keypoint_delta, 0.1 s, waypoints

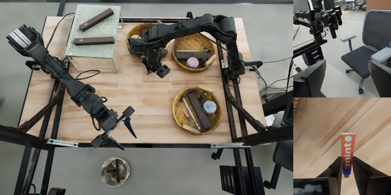R 21 786 430, -7 99 -11, 70 -3 -72, 13. L -64 640 64, 70 20 -69, -72 11 -69, 55. Camera 854, 0 94 34, 100 0 0

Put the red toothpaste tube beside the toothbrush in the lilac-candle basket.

R525487545503499502492500504 L499501500499500497505499504
